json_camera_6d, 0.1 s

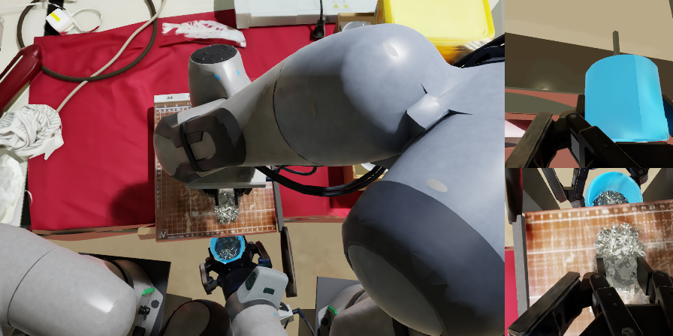R -53 64 869, 1 68 74, -100 3 -1, 36. L -54 167 912, -27 -46 85, -93 34 -11, 72. Camera 907, 0 -32 -95
{"right": {"position": [-0.053, 0.064, 0.869], "rotation": [0.032, 0.735, -0.677, -0.999, 0.031, -0.014], "gripper": 0.036}, "left": {"position": [-0.054, 0.167, 0.912], "rotation": [0.236, 0.820, 0.521, -0.934, 0.339, -0.111], "gripper": 0.072}}

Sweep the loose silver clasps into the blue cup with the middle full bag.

{"right": {"position": [-0.051, 0.067, 0.871], "rotation": [0.027, 0.733, -0.679, -1.000, 0.029, -0.009], "gripper": 0.000}, "left": {"position": [-0.054, 0.167, 0.912], "rotation": [0.238, 0.820, 0.520, -0.934, 0.340, -0.110], "gripper": 0.031}}
